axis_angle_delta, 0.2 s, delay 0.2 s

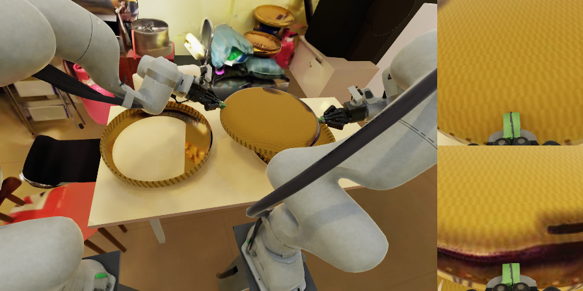R 377 -612 176, 23 86 -45, 97 -26 0, 0. L 511 -234 176, -22 -88 -43, -97 24 0, 0. Camera -107 -3 713, 60 -23 -77, -23 -97 11

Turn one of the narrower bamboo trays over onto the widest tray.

right position: 3.3 8.7 3.9; rotation: 0.96 -0.21 0.17 10.9
left position: -2.2 3.9 4.0; rotation: -0.98 0.22 0.04 8.9; gripper: 0.0
